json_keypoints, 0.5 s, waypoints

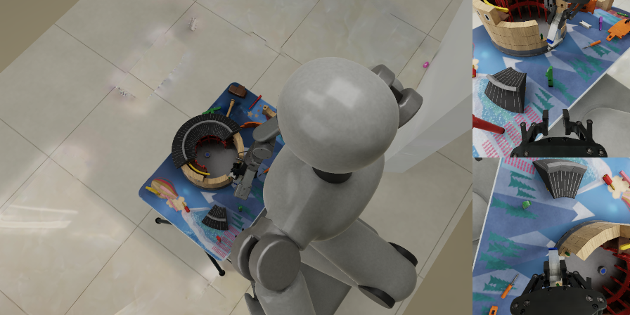R 222 7 102, 11 31 -94, 90 38 23, 16. L 83 139 66, 63 -52 -58, -64 -77 0, 21. Camera 14 285 1431, 19 -23 -95, -78 -63 0
{"right": {"points": [209.5, -29.8, 215.3, 206.1, 0.7, 97.9, 238.2, 14.3, 105.9]}, "left": {"points": [7.9, 201.1, 134.8, 70.3, 122.7, 65.6, 96.7, 154.7, 65.6]}}

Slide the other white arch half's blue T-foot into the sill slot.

{"right": {"points": [229.5, 6.6, 182.7, 220.3, 5.9, 62.7, 240.2, 7.5, 62.8]}, "left": {"points": [8.9, 199.8, 134.4, 71.7, 121.3, 65.5, 98.3, 154.0, 65.5]}}
